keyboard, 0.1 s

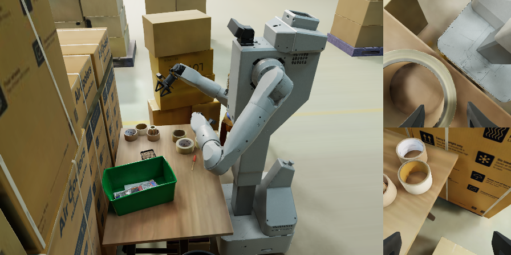R -226 940 1805, -66 65 -39, -51 0 86, 79. L 94 1091 1461, 28 91 30, 72 0 -70, 39. Camera 1161, 0 56 83, 100 0 0

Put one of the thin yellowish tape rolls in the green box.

L> d2 f9 w2
